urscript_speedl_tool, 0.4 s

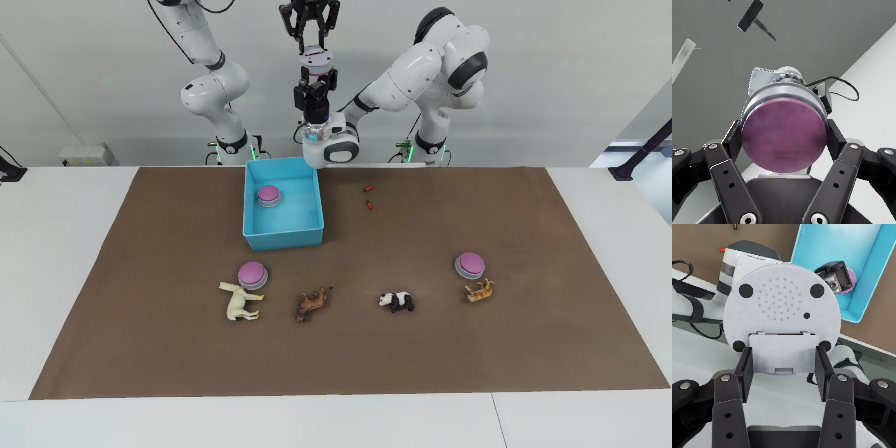R -53 384 815, 0 100 -1, -92 0 -38, 49. L -41 412 792, 3 -100 -3, 64 0 77, 79. Camera 891, 2 81 58, 100 -2 0

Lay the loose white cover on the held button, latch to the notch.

speedl(in_tool([0.001, 0.000, 0.000, 0.00, 0.00, -0.02]), a=5) # right
rq_move(73) # right
speedl(in_tool([0.000, 0.000, 0.000, 0.00, 0.00, 0.00]), a=5) # left
rq_move(141) # left
